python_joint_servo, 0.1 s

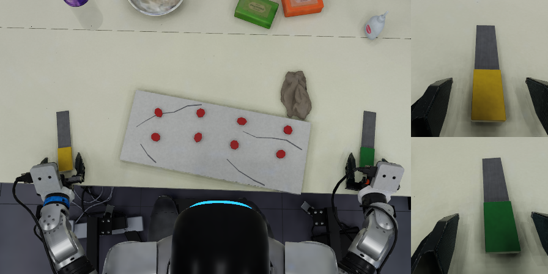R joints 19 -19 -37 -14 22 27 28, 204 -348 24, 87 -14 -48, -17 -98 -3, 70. L joints 24 24 40 -18 -26 30 -25, 205 348 28, 87 13 -47, 15 -99 1, 70. Camera 76 23 921, 20 0 -98, 0 -100 0
right.servo_j([0.331, -0.338, -0.647, -0.238, 0.389, 0.479, 0.480])
right.gripper.move(0.070)
left.servo_j([0.416, 0.420, 0.699, -0.316, -0.456, 0.517, -0.437])
left.gripper.move(0.070)

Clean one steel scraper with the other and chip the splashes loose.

right.servo_j([0.297, -0.337, -0.630, -0.142, 0.358, 0.402, 0.495])
left.servo_j([0.384, 0.417, 0.662, -0.229, -0.413, 0.441, -0.454])
